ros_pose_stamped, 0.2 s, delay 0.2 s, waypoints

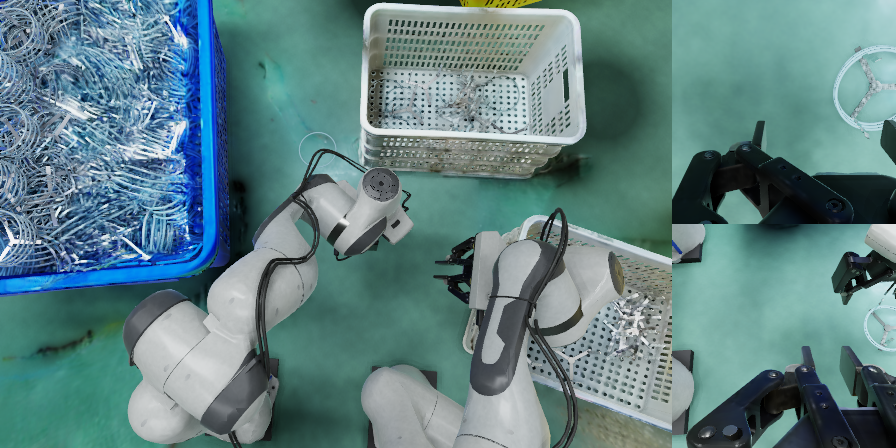R 290 -243 313, 6 64 -76, 100 -8 1, 27. L 417 -97 144, 0 0 -100, 100 1 0, 88. Camera 162 -52 1317, 21 4 -98, 7 -100 -2
right_pose: {position: {x: 0.2903, y: -0.2430, z: 0.3134}, orientation: {x: -0.690, y: -0.637, z: -0.255, w: 0.231}}
right_gripper: {position: 0.0265}
left_pose: {position: {x: 0.4167, y: -0.0969, z: 0.1439}, orientation: {x: -0.704, y: -0.711, z: 0.001, w: 0.002}}
left_gripper: {position: 0.0876}

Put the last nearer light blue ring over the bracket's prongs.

right_pose: {position: {x: 0.2902, y: -0.2427, z: 0.3134}, orientation: {x: -0.689, y: -0.637, z: -0.256, w: 0.231}}
right_gripper: {position: 0.0261}
left_pose: {position: {x: 0.4181, y: -0.0985, z: 0.1447}, orientation: {x: -0.705, y: -0.709, z: -0.004, w: -0.003}}
left_gripper: {position: 0.0874}
